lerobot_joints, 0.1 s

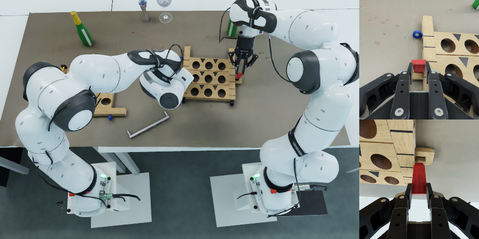R joints -18 26 30 -100 1 87 16, 463 -286 85, -62 9 -78, -6 -100 -6, 26. L joints -41 12 -10 -130 99 151 -132, 470 -4 56, 74 -10 -67, -8 -99 7, 25. Camera -228 -16 1160, 39 1 -92, -1 -100 -2
{"right_j1.pos": -17.9, "right_j2.pos": 26.5, "right_j3.pos": 30.0, "right_j4.pos": -99.9, "right_j5.pos": 0.7, "right_j6.pos": 87.3, "right_j7.pos": 16.5, "right_grip.pos": 29, "left_j1.pos": -40.7, "left_j2.pos": 12.0, "left_j3.pos": -10.5, "left_j4.pos": -129.9, "left_j5.pos": 98.7, "left_j6.pos": 150.6, "left_j7.pos": -131.7, "left_grip.pos": 29}

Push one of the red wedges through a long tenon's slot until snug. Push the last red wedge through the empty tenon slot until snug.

{"right_j1.pos": -18.0, "right_j2.pos": 25.9, "right_j3.pos": 30.0, "right_j4.pos": -101.5, "right_j5.pos": 0.2, "right_j6.pos": 89.4, "right_j7.pos": 16.4, "right_grip.pos": 0, "left_j1.pos": -40.7, "left_j2.pos": 14.6, "left_j3.pos": -10.4, "left_j4.pos": -129.9, "left_j5.pos": 98.8, "left_j6.pos": 150.8, "left_j7.pos": -132.5, "left_grip.pos": 0}
